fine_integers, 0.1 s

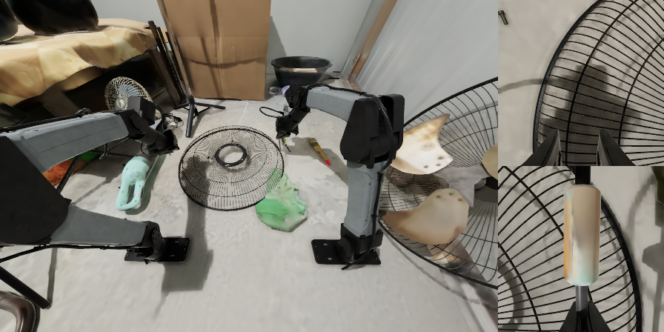R 468 -133 105, 23 33 -92, -3 -94 -34, 5. L 352 327 134, 49 -1 -87, 36 -91 21, 25. Camera -69 -3 548, 62 2 -78, 1 -100 -1
46811,-13265,10488,-27761,1041,-3141,499,35221,32724,13436,28675,6168,7528,2524

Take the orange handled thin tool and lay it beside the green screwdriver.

48279,-16202,9621,-28355,226,-2864,0,37106,35358,11722,29071,8103,8352,2624
